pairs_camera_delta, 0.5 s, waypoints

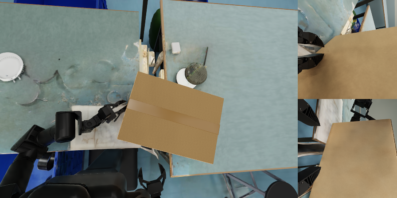R 3 351 742, -21 -94 27, 97 -18 15, 94. L -138 32 784, 65 -42 64, 57 82 -5, 16. Camera 857, 11 -16 -98

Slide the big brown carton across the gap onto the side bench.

R: position x=+0 y=+0 z=+0 | L: position x=+12 y=+15 z=-2 rotation rx=-1.0 ry=+0.9 rz=+1.7 grip=+3
